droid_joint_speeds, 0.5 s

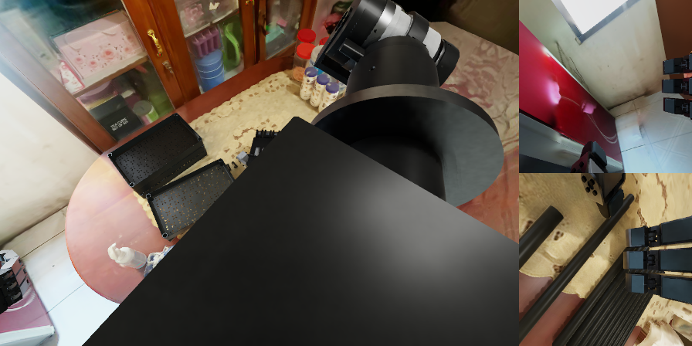R joints 107 -89 -104 -7 92 -99 -39, 343 -475 34, -3 -14 -99, 20 97 -15, 32, tips -111 -67 130, -103 -104 129, -78 -121 129, -55 -140 122. L joints -98 -65 -132 77 -52 -100 -17, 612 420 189, 78 54 -32, 52 -84 -14, 114, tips -111 42 144, -162 175 129, -136 197 129, -109 215 122. Torso joints 115. Base. Head -52 62. Camera 19 -49 910, 29 -37 -88, -79 -62 0

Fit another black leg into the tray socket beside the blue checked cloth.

[-0.04, 0.01, -0.01, -0.09, 0.00, 0.02, -0.03, 0.72, 0.000, 0.000, 0.000, 0.000, 0.000, 0.000, 0.000, 0.000, 0.000, 0.000, 0.000, 0.000, 0.00, 0.00, 0.00, 0.00, 0.00, 0.00, 0.00, 0.00, 0.000, 0.000, 0.000, 0.000, 0.000, 0.000, 0.000, 0.000, 0.000, 0.000, 0.000, 0.000, 0.000, 0.000, 0.000, 0.000, 0.00, 0.00]
